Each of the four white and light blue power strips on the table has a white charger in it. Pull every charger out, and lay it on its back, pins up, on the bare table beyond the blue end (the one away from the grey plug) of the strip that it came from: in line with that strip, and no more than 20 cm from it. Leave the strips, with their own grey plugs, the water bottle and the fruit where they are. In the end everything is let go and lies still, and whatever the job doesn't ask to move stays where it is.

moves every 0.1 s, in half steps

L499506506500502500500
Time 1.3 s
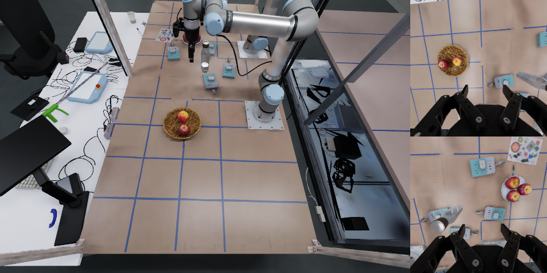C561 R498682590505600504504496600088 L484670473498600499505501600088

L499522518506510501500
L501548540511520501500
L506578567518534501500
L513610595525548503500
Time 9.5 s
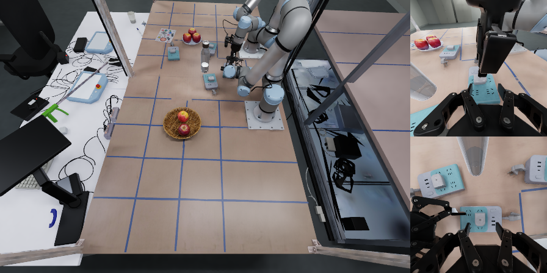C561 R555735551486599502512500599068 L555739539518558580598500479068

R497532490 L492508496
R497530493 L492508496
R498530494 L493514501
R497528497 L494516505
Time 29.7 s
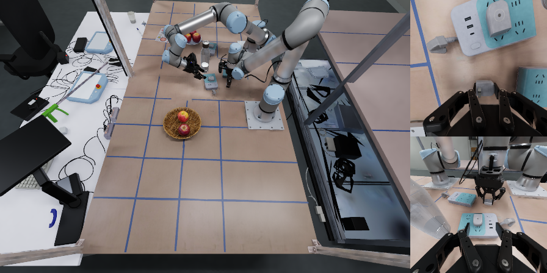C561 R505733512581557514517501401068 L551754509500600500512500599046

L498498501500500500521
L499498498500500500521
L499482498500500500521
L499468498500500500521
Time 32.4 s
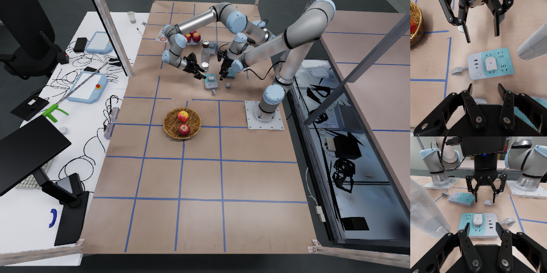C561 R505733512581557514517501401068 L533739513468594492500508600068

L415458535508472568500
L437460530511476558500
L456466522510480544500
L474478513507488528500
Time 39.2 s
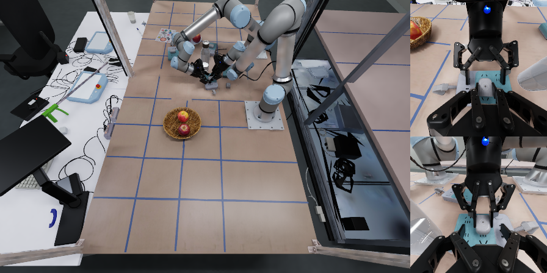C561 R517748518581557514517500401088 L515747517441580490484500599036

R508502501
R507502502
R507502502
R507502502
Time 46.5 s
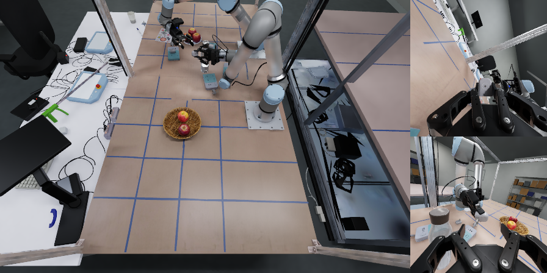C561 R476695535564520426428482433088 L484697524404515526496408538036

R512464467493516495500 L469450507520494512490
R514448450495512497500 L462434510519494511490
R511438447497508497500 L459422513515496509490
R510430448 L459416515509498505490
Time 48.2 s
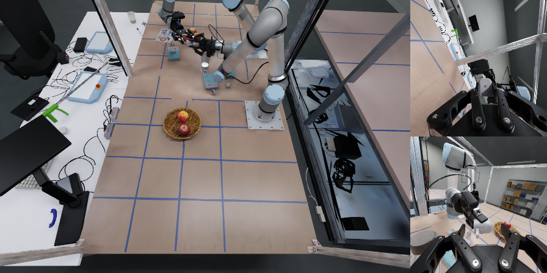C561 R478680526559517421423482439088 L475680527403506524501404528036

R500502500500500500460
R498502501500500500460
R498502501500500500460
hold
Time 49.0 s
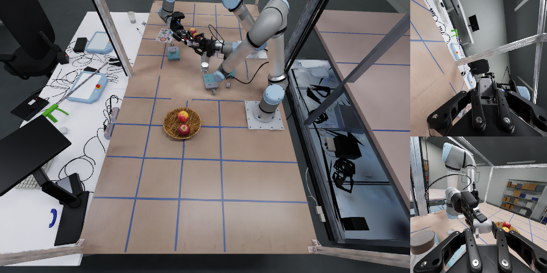C561 R477680526559517421423482439047 L475680527403506524501404528036

R500500500500500500460
R500500500500500500460
R500500500500500500460 L502500499500498500532
L502500499500498500532
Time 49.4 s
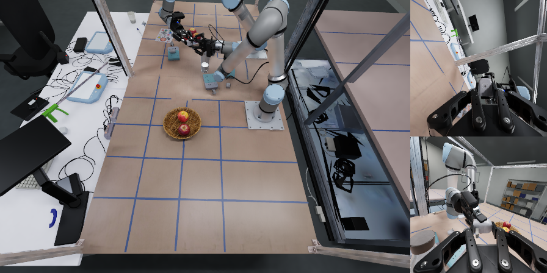C561 R478680526559517421423482439046 L476680527403506524501404528036

R493506508 L512500496500498500532
R487512516 L522500492500500500532
R484518525 L532502495500500500525
R487522531 L539500494500502500511
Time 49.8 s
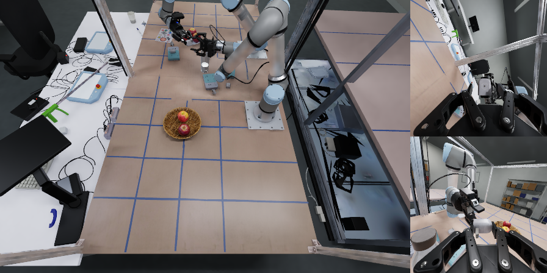C561 R476682528559517421423482439046 L478680526403506524501404528068

R489524534498498504490 L530508502
R493528536498496507490 L518514509498504501500
R499530537496494511490 L503520516497506503500
R500532538494490512490 L491526520493508503500
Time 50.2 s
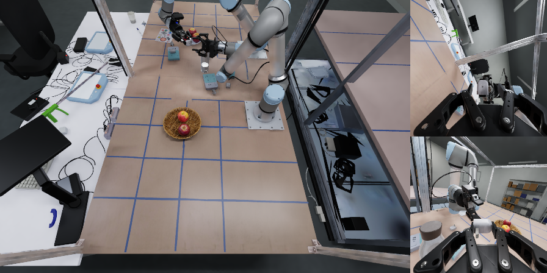C561 R475685532560518422424479438046 L480681527403505525502404528068

R501526530496492511490 L489524519494508502500
R502526532494488515490 L484522521491510505500
R502526532494486518490 L479524522489512506500
R504528533492482522490 L478524523488514507500
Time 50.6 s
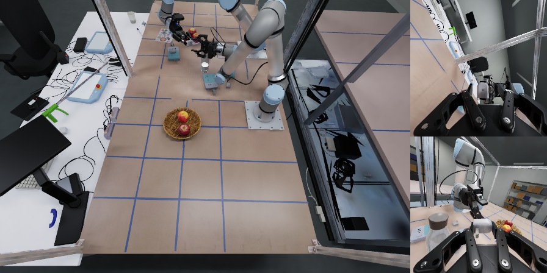C561 R476688536562520424429474435046 L478684529404504528505405531068

R503528536490478526490 L476526524483518508500
R503530536488476530490 L476528527480522511500
R503530536488476530490 L477526526480522511500
R503530536488474533490 L476528527479524512500
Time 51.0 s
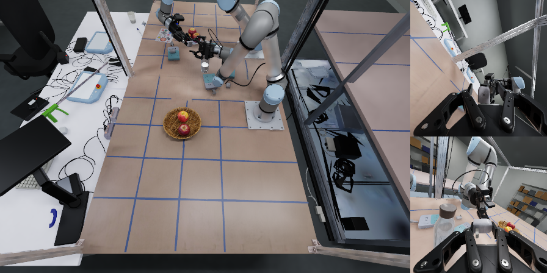C561 R476692540567524429439463430046 L476687532407503536511408538068

R503532536489474534490 L476528527479526512500
R503530536488474533490 L476526524479524512500
R503530536488474533490 L476526524479526512500
R503530536486472534490 L474528526477526513500
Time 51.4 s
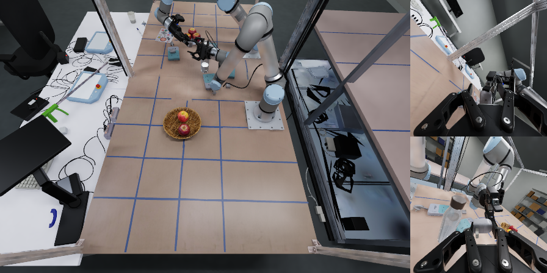C561 R477695545570530436453452426046 L473690535411502545520412544068

R502530534488474533490 L476526524479524512500
R502530534489472534490 L477528526479526512500
R503532536488472536490 L477528526476526512500
R504528533488474533490 L479526525479524512500
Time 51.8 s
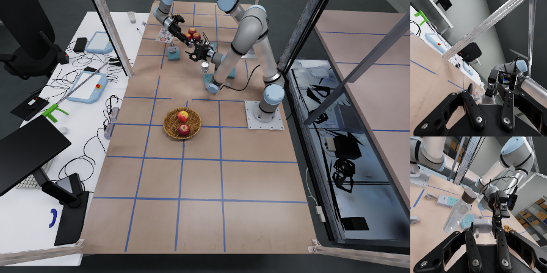C561 R477699549573537442469443424046 L470693538416502554529418549068

R506528533488472533490 L477528526478524510500
R506528533488472536490 L477530526478526510500
R505526532488474533490 L476528524479524512500
R506528533488474536490 L476528524479526512500
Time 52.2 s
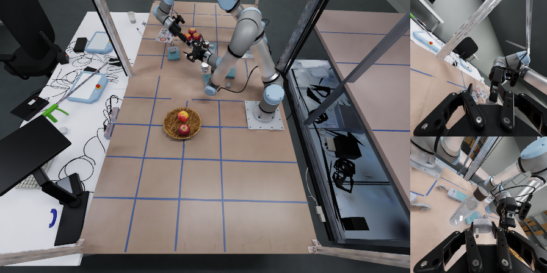C561 R477703553573545448486436425046 L467696541422503562539424553068

R506528533488472536490 L476530524477526513500
R505528532488474533490 L478528523479524512500
R506528533488472533490 L477530526479526512500
R508530532489472534490 L477530526478526510500
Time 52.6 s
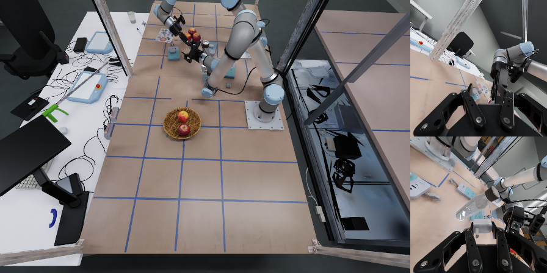C561 R478706557572551453501432427046 L465699544427505569547430555068

R508528532488474533490 L479528525478524510500
R509530531489472534490 L479530525478526510500
R509530531488472536490 L477530526477526513500
R511530530488474533490 L479528525479524512500
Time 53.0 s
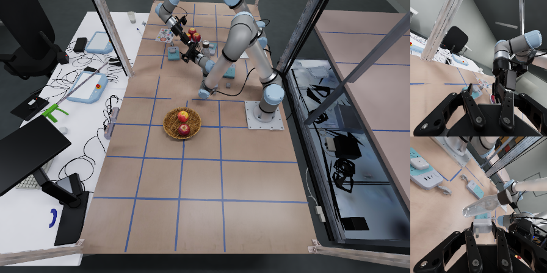C561 R479711561569560459522430432046 L462703547436509576557439555068

R511530530486474534490 L479530525479526512500
R513532528486472534490 L479530525479526512500
R513530528488474533490 L480530524479524512500
R514532527489474534490 L479530525479526512500
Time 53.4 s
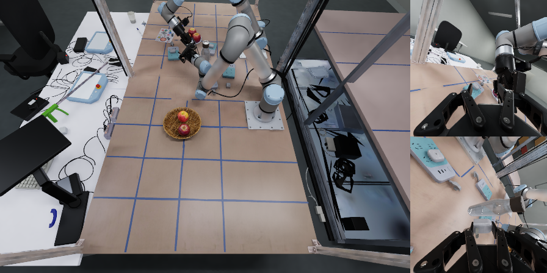C561 R480715564564567463539430440046 L459706550443513581566447554068

R515532529489472534490 L479530525479526512500
R516530526488474533490 L480530524479524512500
R517532525488472533490 L479530525478526510500
R517532525488472536490 L479530525478526510500
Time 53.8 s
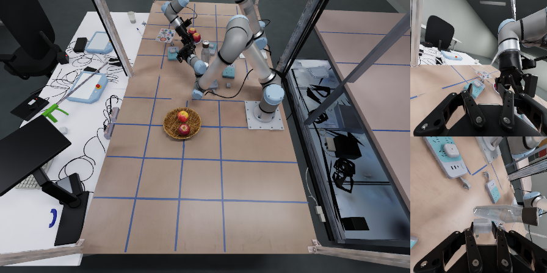C561 R482719568558574467554434448046 L457709553451518585574456551068

R518532522488474533490 L480530524478524510500
R520532522488474536490 L480530524479526512500
R522534521488472536490 L480530524479526512500
R522532518488474533490 L480530524479526512500
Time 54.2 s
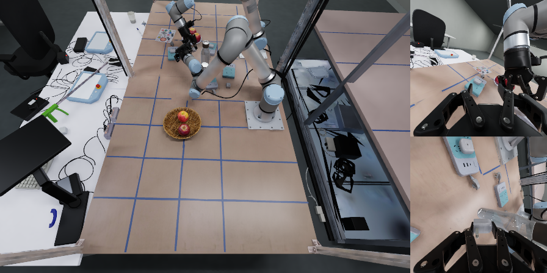C561 R484723570552580469567440457046 L455712556458523588580463548068

R525532516488474533490 L480530524479526512500
R527532514488472533490 L482530525479526512500
R527530511488474533490 L482530525480524511500
R529530510489472534490 L482530525479526512500
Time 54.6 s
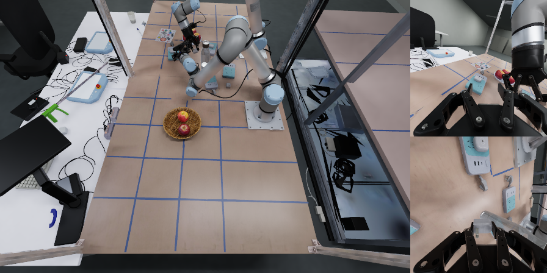C561 R487727572544585470579448468046 L452716558466529590586471542068

R530532509488472536490 L483532527479526512500
R529530507488474533490 L483530524479526512500
R531530506488474536490 L484530525479526512500
R534530504488472536490 L483532527478526510500
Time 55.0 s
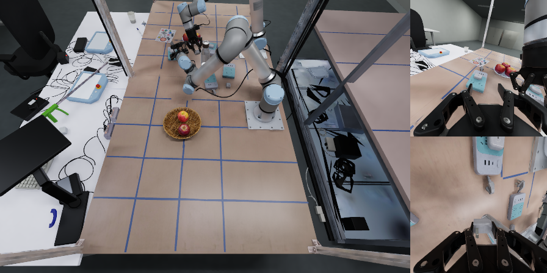C561 R491731573534589470590460481046 L450720562475537590592480534068

R532528502488474533490 L484530525480524511500
R533528499488474533490 L483530527479526512500
R533528499486472534490 L482530525479526512500
R533526499488474533490 L483530524479524512500
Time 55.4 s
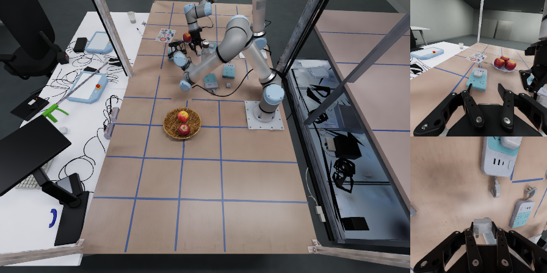C561 R494735573524592469596472494046 L448723565482543588596488525068

R533528499488474533490 L483532524479524512500
R533528499488474533490 L484532525480524511500
R533528499489476532490 L484532525480524511500
R534530498490478529490 L483532527482522509500
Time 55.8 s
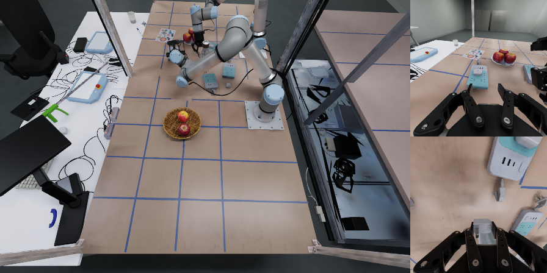C561 R498739573516593466599485505046 L445727568489550586598494517068

R534530498492480525490 L483532527483520508500
R534532498492482522490 L483532527485516507500
R526524497495488517490 L488526520488512504500
R523524497496490514490 L487524518493510503500
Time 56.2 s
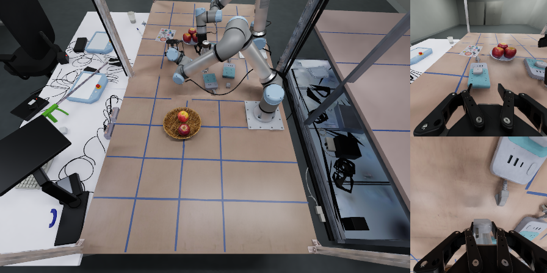C561 R502742573510593464599495513046 L443730570493555583600498510068

R520524496496492511490 L488524517494508502500
R520524496496494508490 L488522517496506501500
R517526496497496505490 L488522517496504501500
R516526497 L488522517
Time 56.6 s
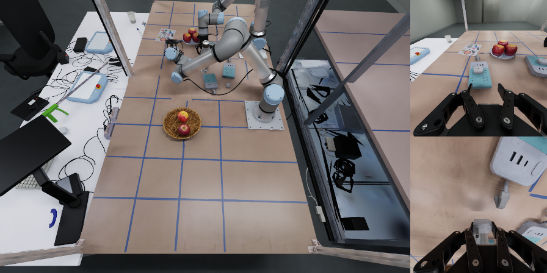C561 R504745573507593463599499516046 L442733572494557582600499507068

R515524496 L490520516
R513524497 L491518515
R509522495 L493516513
R506520495 L492516512
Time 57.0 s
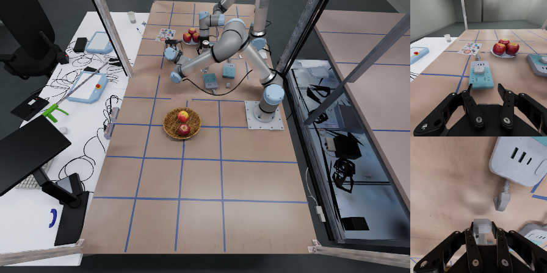C561 R505748572507593463599499516046 L441735574495558582600500507068

R506518495 L492514512
R505518493 L493514511
R505516493 L493512511
R505514493 L495510509
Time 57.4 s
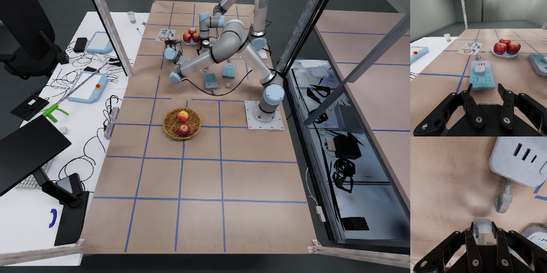C561 R506750572507593463599499516046 L440736575495558582600500507068

R503512495 L496510508
R503512495 L495508507
R503510495 L495508507
R503510495 L495508507
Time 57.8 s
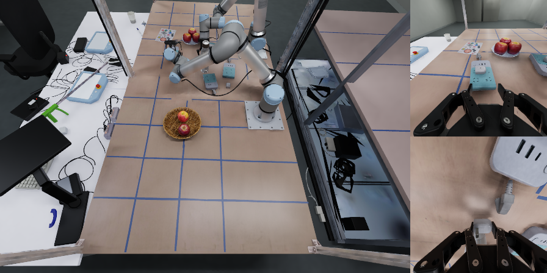C561 R506752572507593463599499516046 L439737576495558582600500507068

R503508495 L497508505
R503508495 L498508507
R502508496 L498508507
R503508497 L498508507
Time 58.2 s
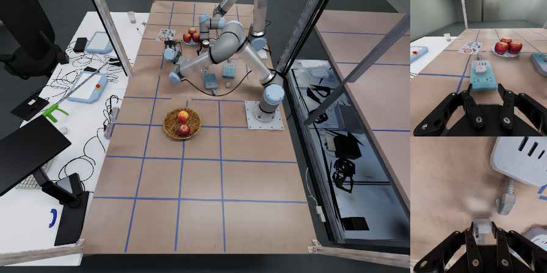C561 R506753571507593463599499516046 L439738576495558582600500507068

R503508497 L497508505
R503508495 L497508505
R503508495 L497508505
R503508495 L497506505
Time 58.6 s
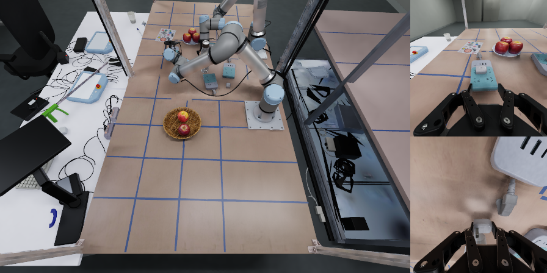C561 R506754571507593463599499516046 L438739577495558582600500507068

R503508495 L497506505
R503506497 L498504504
R503504497 L498504504
R503502497 L500504503
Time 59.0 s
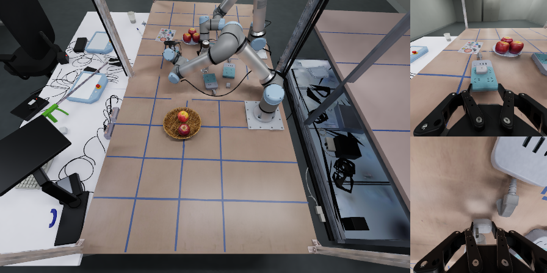C561 R506754571507593463599499516046 L438739577495558582600500507068

hold
hold
hold
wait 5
R498498501501500502522
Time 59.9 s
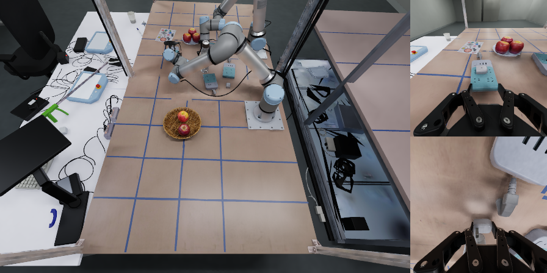C561 R506755571507593463599499516046 L438740578495558582600499507068

R498498501501500502522
R498476510501500502522
R497456518500500500522
R494420541500500500521
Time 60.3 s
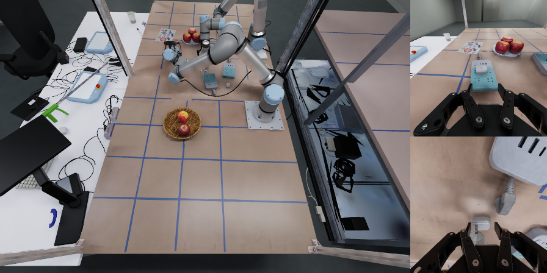C561 R506752571506593463599500516065 L438739578495558582600499507068

R491390562500500500505
R493372583
R494362597
R495374596
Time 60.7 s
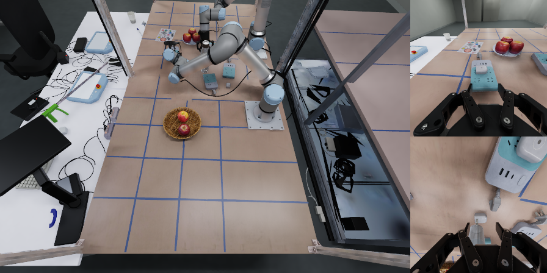C561 R505738580506593463599500516068 L438739578495558582600499507068

R498390589
R499422562
R500450541
R500472523
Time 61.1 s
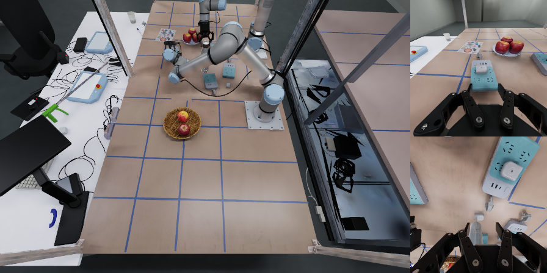C561 R505728588506593463599500516068 L438740578495558582600499507068

R500486513
R498494507
R498498504
hold
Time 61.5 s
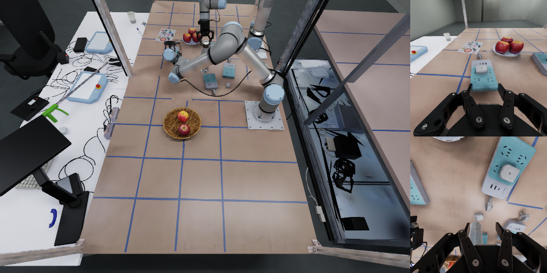C561 R505726589506593463599500516068 L438740578495558582600499507068

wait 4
R497500500500496500500
R485500504501490504500
R469498509503480507500
R449498513506468511500
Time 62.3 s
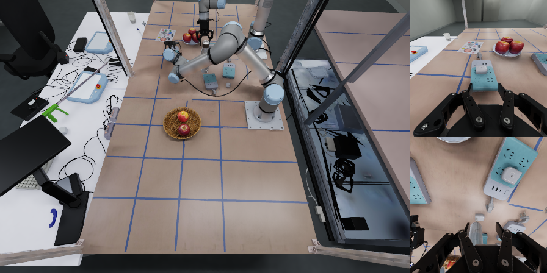C561 R504726590506593463598500518068 L438739578495558582600499507068

R427498518508456517500
R407498521511444520500
R388500526513432523500
R370504527514422524500
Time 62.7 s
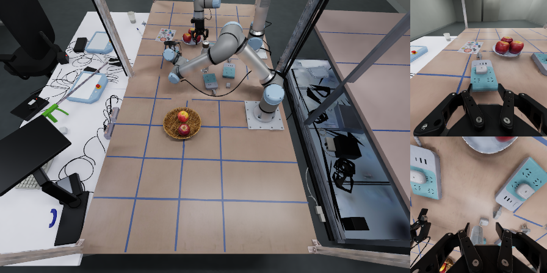C561 R493726593507595469591507540068 L438739578495558582600499507068

R358508527516414526500
R346514526517408527500
R338520522519402526500
R334526521519400523500
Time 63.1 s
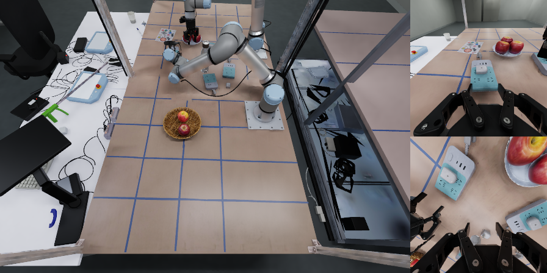C561 R475728597506597478569512572068 L438739578495558582600499507068

R333530516520400522500
R338534512519400521500
R344538507519404518500
R354540504520408515500
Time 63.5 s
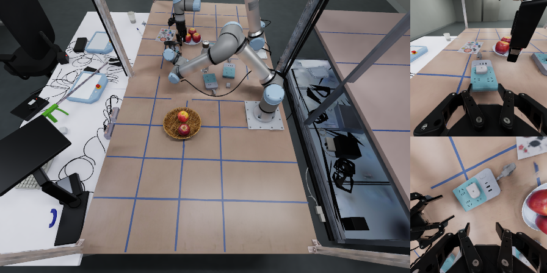C561 R455732599504599488533510594068 L438739578495558582600499507068

R366540500518416513500
R381538499517424512500
R399534496515434509500
R419528496512448506500
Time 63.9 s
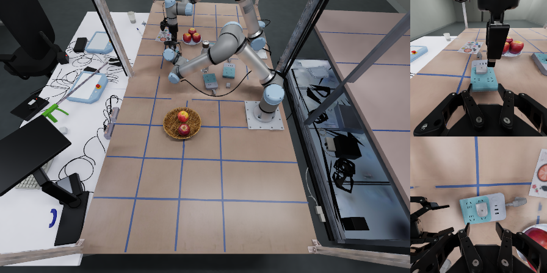C561 R441736599502600497501503600068 L438739578495558582600499507068

R442522495509462505500
R462514495505476503500
R479508496504486502500
R489504496501492502500
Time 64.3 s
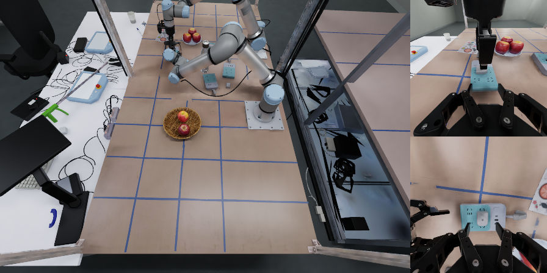C561 R435738599500600500488500599068 L438739578495558582600499507068

R495502497
R497502497
hold
hold
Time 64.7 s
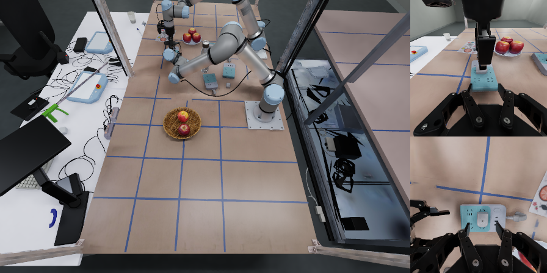C561 R435738598500600500487500599068 L438739578495558582600499507068

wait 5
L499500511
L498502522
L495504532
L496510539
L495512542
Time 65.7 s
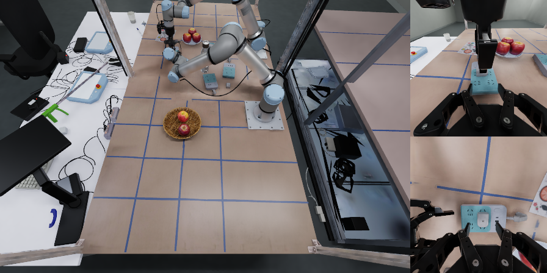C561 R435738598500600500487500599068 L437739581495557582600500507068

L494512543
L496512534
R501506502 L495514532
R500512503 L498516530
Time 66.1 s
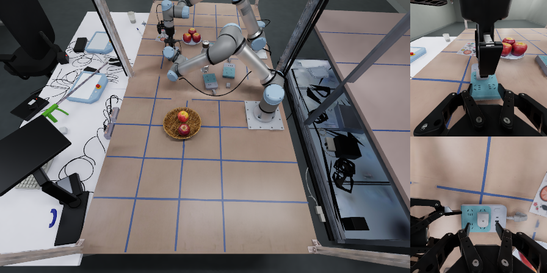C561 R435739598500600500487500599068 L437740585495557582600500507068

R500516503 L499516527
R498520501 L499518524
R500524503 L499520521
R500524503 L498522520
